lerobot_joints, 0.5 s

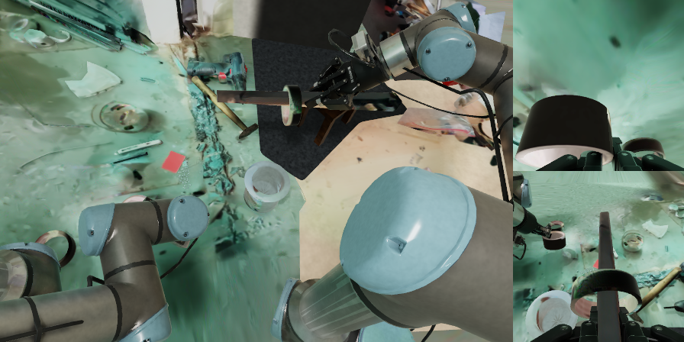R joints 65 -86 98 -79 -50 56, 509 -211 280, 0 71 -71, 100 0 0, 23. L joints 19 -102 143 -102 -68 -148, 280 209 62, 22 53 -82, -94 34 -3, 13. Camera 11 5 866, 46 -12 -88, -5 -99 11
{"right_j1.pos": 64.8, "right_j2.pos": -86.1, "right_j3.pos": 98.4, "right_j4.pos": -78.7, "right_j5.pos": -50.4, "right_j6.pos": 56.1, "right_grip.pos": 26, "left_j1.pos": 18.9, "left_j2.pos": -102.4, "left_j3.pos": 142.5, "left_j4.pos": -102.3, "left_j5.pos": -67.7, "left_j6.pos": -147.6, "left_grip.pos": 14}

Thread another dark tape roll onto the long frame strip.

{"right_j1.pos": 64.8, "right_j2.pos": -86.1, "right_j3.pos": 98.4, "right_j4.pos": -78.7, "right_j5.pos": -50.4, "right_j6.pos": 56.1, "right_grip.pos": 1, "left_j1.pos": 47.0, "left_j2.pos": -108.0, "left_j3.pos": 145.5, "left_j4.pos": -151.7, "left_j5.pos": -85.7, "left_j6.pos": -110.0, "left_grip.pos": 0}
